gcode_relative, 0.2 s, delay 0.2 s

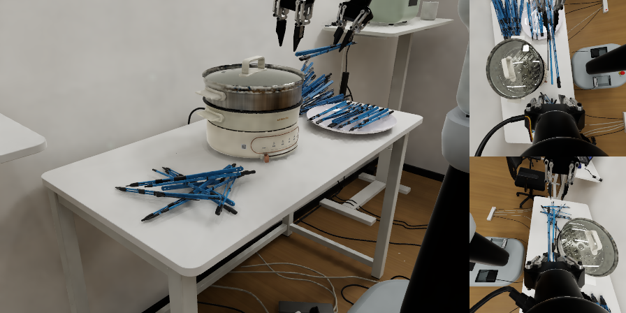R 413 -77 304, 14 51 -85, 99 1 16, 19. L 430 129 333, 15 -9 -99, -98 9 -15, 42. Camera -132 948 483, 61 -69 -40, -75 -66 0

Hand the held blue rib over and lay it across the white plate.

T1 G91 G1 X-2.2 Y-26.3 Z-11.1 A-0.3 B0.5 C-0.3 S0.0
T2 G91 G1 X7.7 Y16.0 Z-15.5 A-0.1 B0.4 C-1.8 S42.6
